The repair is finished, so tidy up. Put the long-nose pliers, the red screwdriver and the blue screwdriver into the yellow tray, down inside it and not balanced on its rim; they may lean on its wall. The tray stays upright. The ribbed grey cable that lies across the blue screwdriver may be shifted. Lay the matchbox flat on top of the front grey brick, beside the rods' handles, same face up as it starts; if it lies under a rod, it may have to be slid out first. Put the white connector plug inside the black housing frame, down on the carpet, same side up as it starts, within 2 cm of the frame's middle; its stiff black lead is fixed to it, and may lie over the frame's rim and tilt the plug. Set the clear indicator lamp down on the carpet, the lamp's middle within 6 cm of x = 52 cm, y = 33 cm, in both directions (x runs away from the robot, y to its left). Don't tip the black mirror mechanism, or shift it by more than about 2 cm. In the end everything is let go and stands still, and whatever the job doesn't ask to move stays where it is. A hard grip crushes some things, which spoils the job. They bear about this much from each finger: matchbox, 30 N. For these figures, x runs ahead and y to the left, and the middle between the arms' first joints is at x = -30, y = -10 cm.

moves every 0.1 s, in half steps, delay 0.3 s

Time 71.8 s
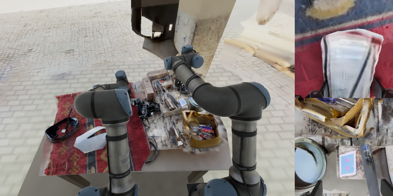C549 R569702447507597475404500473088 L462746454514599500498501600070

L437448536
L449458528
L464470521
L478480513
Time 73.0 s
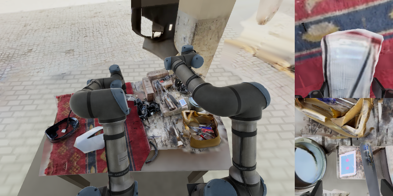C549 R569702447507597475404500473088 L452738460514599500498500600070

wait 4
L475490504
L448478510500496500490
L399470522500494500490
L357464531500492500490
L323472540500490500490
L303484543500490500490
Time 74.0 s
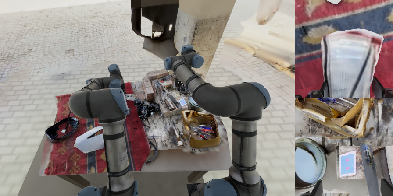C549 R569702447507597475404500473088 L449737461514599500497500600070

L290496545500488500490
L286500546500488500490
L284508546500488500490
L282514546498488500490
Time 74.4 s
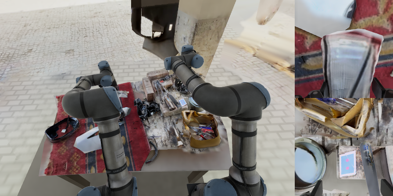C549 R569702447507597475404500473088 L430732465514599501494500600070

L305530539498490500490
L328546535498492500490
L379560523500494500490
L420572515
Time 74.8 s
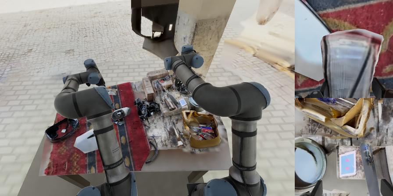C549 R569702447507597475404500473088 L405732471514599502489500599070

L454568507
L477562504
L488546502
L494532501
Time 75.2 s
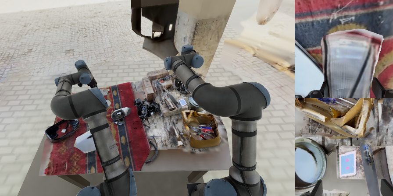C549 R569702447507597475404500473088 L388738475513599502486500599070

L498520500498500498517
L498512498498500498517
L500508498498500498517
L500504498498500500517
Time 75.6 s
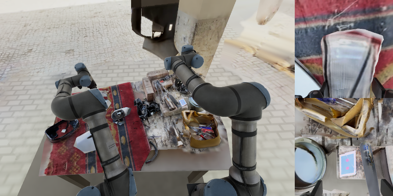C549 R569702447507597475404500473088 L386743475513599503485499599070

L500502498500500500515
hold
hold
hold
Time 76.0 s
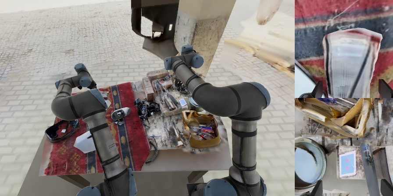C549 R569702447507597475404500473088 L386745475514599502485500599087

hold
L500496502
L496476501
L494458501
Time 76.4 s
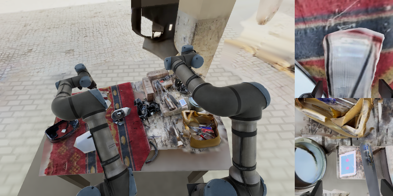C549 R569702447507597475404500473088 L386745475514599502485500599087

L490422500
L486392500
L488368500
L490352498
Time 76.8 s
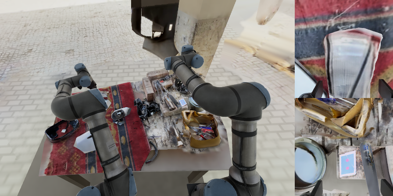C549 R569702447507597475404500473088 L386743475514599502485500599087

L494360499
L496372497
L498408498
L498440500
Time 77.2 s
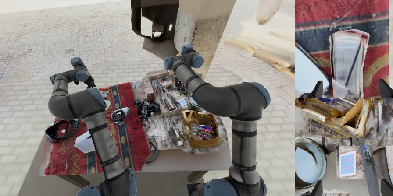C549 R569702447507597475404500473088 L384729475514599502485500599087

L498466500
L500484500
L500492500
L500496500
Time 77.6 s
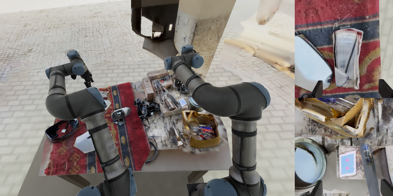C549 R569702447507597475404500473088 L384717475514599502485500599087

hold
hold
hold
hold
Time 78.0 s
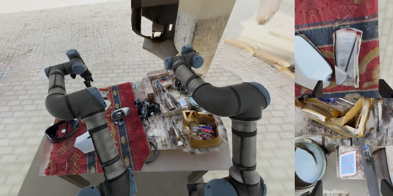C549 R569702447507597475404500473088 L384715475514599502485500599087

hold
hold
hold
hold
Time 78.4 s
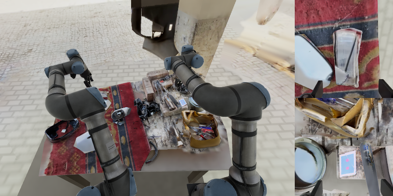C549 R569702447507597475404500473088 L384715475514599502485500599087

hold
hold
hold
hold
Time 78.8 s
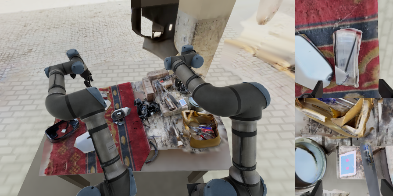C549 R569702447507597475404500473088 L384715475514599502485500599087

hold
hold
hold
hold
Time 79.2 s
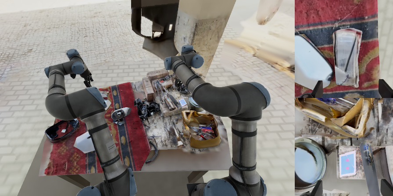C549 R569702447507597475404500473088 L384715475514599502485500599087

done
